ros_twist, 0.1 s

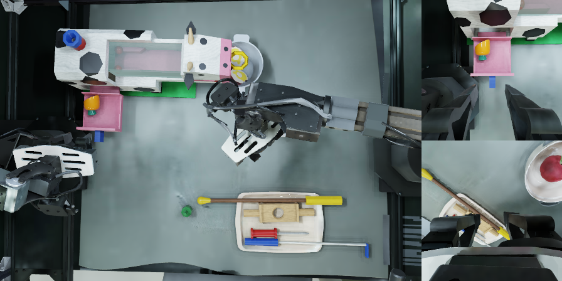R 14 -70 162, -31 -11 -94, 67 -73 -13, 31. L 38 323 183, 40 -1 -92, -5 -100 -1, 37. Camera 9 3 859, 3 5 -100, 0 -100 -5

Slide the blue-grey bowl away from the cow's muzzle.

right_twist: {linear: {x: 0.128, y: -0.012, z: 0.004}, angular: {x: -0.05, y: 0.07, z: -0.41}}
right_gripper: {position: 0.031}
left_twist: {linear: {x: 0.000, y: 0.000, z: 0.000}, angular: {x: 0.00, y: 0.00, z: 0.00}}
left_gripper: {position: 0.037}
